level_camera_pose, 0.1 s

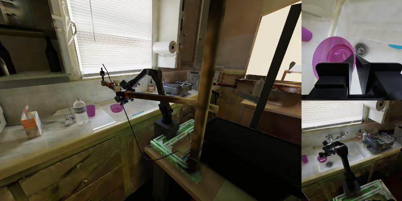R -270 416 1009, -51 85 15, 59 22 78, 2. Camera 643, 0 35 94, 100 -1 0
R432604502449585515559522578002

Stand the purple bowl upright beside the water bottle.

R434596489447585505545523586000
